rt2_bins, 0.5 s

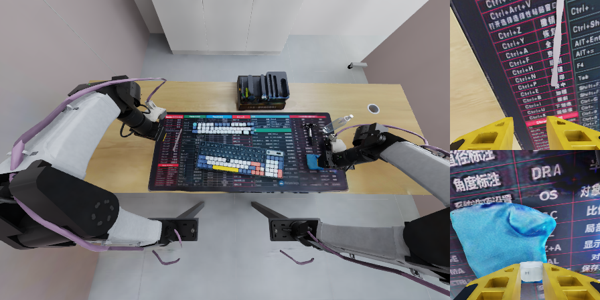R 264 -403 30, -2 0 -100, -11 -99 0, 16. L 364 318 101, -1 0 -100, -24 -97 0, 26. Camera 168 42 587, 27 -1 -96, 0 -100 1

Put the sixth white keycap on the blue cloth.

0 128 128 128 129 128 128 171 128 128 128 128 128 128 185
